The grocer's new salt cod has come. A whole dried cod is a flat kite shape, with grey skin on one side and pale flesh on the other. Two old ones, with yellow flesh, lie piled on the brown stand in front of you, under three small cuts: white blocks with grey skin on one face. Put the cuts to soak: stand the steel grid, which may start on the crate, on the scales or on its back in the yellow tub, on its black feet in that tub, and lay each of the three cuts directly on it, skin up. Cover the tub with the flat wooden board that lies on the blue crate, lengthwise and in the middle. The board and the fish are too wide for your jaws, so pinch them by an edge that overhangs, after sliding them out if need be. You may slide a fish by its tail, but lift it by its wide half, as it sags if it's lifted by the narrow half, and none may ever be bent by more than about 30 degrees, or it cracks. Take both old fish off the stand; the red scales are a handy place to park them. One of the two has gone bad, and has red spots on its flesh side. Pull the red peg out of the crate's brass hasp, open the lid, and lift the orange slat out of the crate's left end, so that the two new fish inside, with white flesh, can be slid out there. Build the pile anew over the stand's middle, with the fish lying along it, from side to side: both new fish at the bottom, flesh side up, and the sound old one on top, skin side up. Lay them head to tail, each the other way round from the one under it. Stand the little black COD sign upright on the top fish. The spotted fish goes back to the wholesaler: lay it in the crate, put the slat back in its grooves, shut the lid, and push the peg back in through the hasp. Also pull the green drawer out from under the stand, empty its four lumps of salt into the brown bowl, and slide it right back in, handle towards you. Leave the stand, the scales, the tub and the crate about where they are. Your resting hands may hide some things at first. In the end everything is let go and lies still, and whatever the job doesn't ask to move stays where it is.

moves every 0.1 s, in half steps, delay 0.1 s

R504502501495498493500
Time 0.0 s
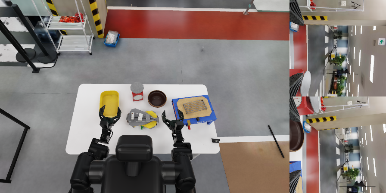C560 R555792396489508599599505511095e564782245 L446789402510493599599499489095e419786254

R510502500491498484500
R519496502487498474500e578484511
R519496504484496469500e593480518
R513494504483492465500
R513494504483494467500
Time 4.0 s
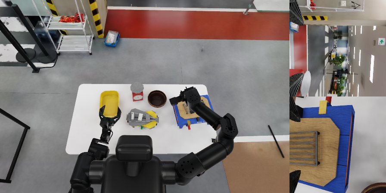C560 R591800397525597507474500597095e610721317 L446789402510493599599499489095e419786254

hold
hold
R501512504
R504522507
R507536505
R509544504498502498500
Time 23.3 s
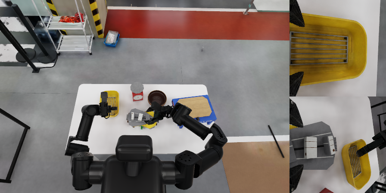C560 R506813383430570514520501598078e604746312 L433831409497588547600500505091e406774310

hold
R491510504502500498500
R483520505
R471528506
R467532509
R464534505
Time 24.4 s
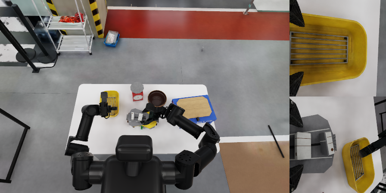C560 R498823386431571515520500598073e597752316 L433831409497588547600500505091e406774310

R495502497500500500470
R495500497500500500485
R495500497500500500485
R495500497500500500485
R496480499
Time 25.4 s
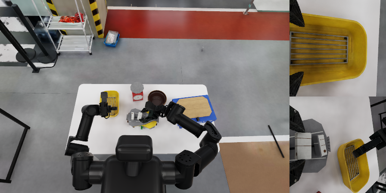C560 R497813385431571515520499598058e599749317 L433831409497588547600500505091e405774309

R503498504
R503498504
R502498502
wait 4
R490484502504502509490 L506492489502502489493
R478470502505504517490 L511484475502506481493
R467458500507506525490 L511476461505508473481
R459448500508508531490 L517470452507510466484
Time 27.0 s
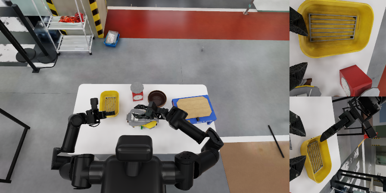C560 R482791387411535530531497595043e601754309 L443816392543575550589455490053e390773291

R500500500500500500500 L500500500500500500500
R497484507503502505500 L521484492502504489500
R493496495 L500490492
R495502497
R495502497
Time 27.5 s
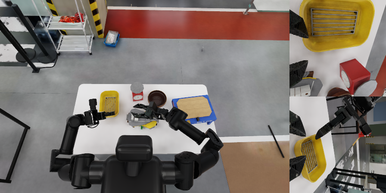C560 R482791388412536530531497595043e601755308 L443816392543575550589455490050e389773289

R497502496
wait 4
R510516498498496492505
R520530496497492484505
R536546497495488476514
R546556497492484471512
R547556501492484469518
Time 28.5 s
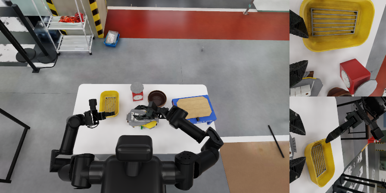C560 R488800385415550519521498598054e601753311 L443816392543575551589455490050e389773289

R537544503495488474513
R525534501496490480509
R514520499498494490500
R512514500498494492511
R514520497498494490510
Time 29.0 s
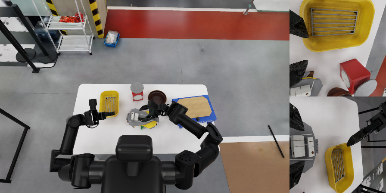C560 R494808384423563510512499599068e600749316 L443816392543575551589455490050e389773289

R515518501498496490508
R510514500498496492500
R511512502498496492500
R510512500498496492500
R510512500498496492500
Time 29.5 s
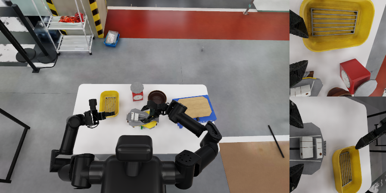C560 R497812384427568507509500600075e599748317 L443816392543575551589455490050e389773289

R508512498499496494500
R504508501
R502504502
hold
hold
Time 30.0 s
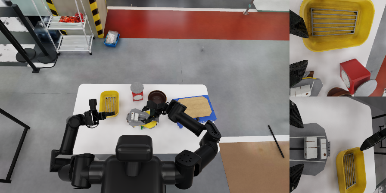C560 R498814384429570505507500600075e597749319 L443816392543575551589455490050e389773289

hold
R492508502
R482518504
R472528503
R468534502
R467534500
R467532500
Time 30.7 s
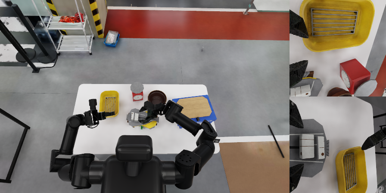C560 R493819385429570505507500600075e594751320 L443816392543575551589455490050e389773289

R478522500
R487512498
R498506500500500500467
R500504500500500500467
R500502500500500498472
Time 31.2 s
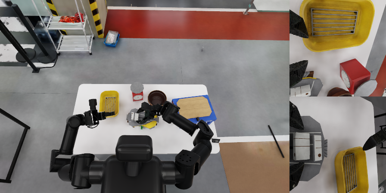C560 R489823386429570505507500600058e590753322 L443816392543575551589455490050e389773289

R500502498500500500485
R500502498500500500485
R502502498500500500485
R502482500
R502462500
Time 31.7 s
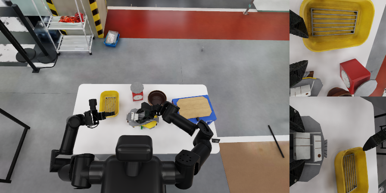C560 R489823385429571504506501600058e591753322 L443816392543575551589455490050e389773289

R501444504
R500440508
R499462506
R501484504
R502496502
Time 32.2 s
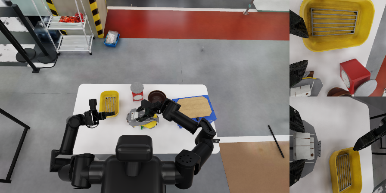C560 R489813385429570504506500600058e593750322 L443816392543575551589455490050e389773289

hold
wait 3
R492484502502504508490 L508480488500504492500
R484470503504508518490 L516460478500506482500
R476454503507512525490 L518440466503508473500
R474448501508516531490 L522428457504510467500
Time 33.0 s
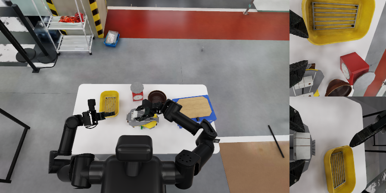C560 R486807386422562510512498599058e594752319 L447808388555568549582444486050e387772286

R471442500507516533490 L526418454506512466500e472482463
R473446499507516533490 L530414457506512466500e473480469
R471444500507514533490 L541410469503508473500
R471446498507514533490 L549408480502506479500
R476454501505514527490 L548418495502504487500
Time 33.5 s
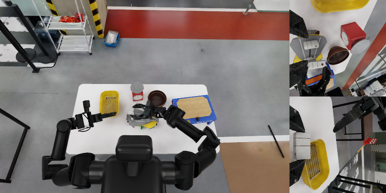C560 R479793387411538524525497597058e598756311 L455787379574550546563426478050e383769281

R481466498504510522490 L540440504
R483472497504506518490e492526479 L534456506502502500500
R485478497503506514490e490524482 L529464504
R487484498502504510490 L521474504500502498500
R487482498502504510490 L511486502
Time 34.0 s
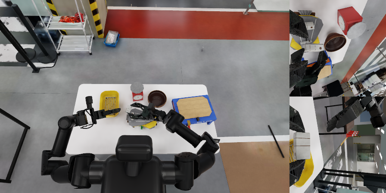C560 R475785386408521532533498594058e596762305 L464773380577546545560423476050e381767286

R488478502502506512490
R488480500502504512490
R489484498502504510490
R492486500502504508490
R490486500502504508490
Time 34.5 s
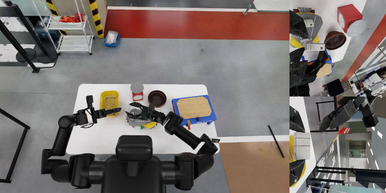C560 R473781387408513536537499593058e595764304 L465773380577546544559423476050e381766287

R490484500502504510490
R492488500502502508490
R496496501542498488490
R498498502583494467490
R497504496594490461490
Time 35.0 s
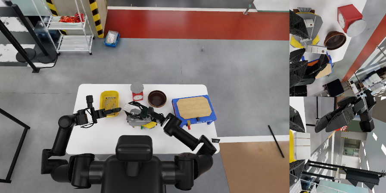C560 R471778387408508539534467588058e594765303 L465773380577546544559423476050e381766287

R500504500594490461490
R500506500594492461490
R500504500596492461490e502492510
R500502500596492461490e502492510
R501498504594492461490
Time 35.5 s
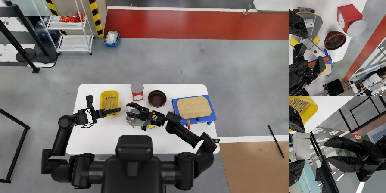C560 R471779387408508538503404526058e596762307 L465773380577546544559423476050e381766287

R500496500596490461490
R500496498596490461490
R500498498596490461490
R497498496597490462490
R497498496595490463490e504500497
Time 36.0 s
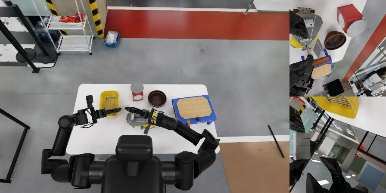C560 R471779387408508538469426440058e597759309 L465773380577546544559423476050e381766287

R497500495594490461490
R497498496595492463490
R497500495594490461490
R499504494553494477490
R502502500513498495490
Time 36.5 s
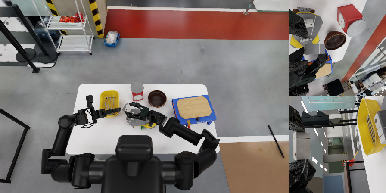C560 R471779387407508537463497407058e598758309 L465773380577546544559423476050e381766287

hold
hold
hold
hold
hold
hold
